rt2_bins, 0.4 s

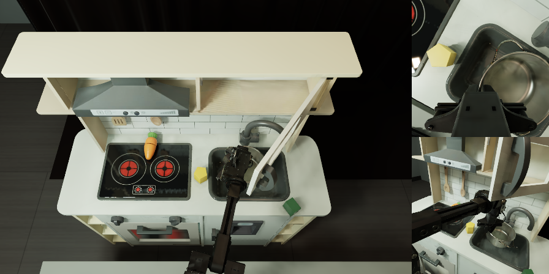R 335 -80 61, 18 9 -98, 48 -88 1, 7. Camera 0 0 837, 51 -2 -86, -3 -100 0

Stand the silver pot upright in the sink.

0 128 122 99 129 127 130 255
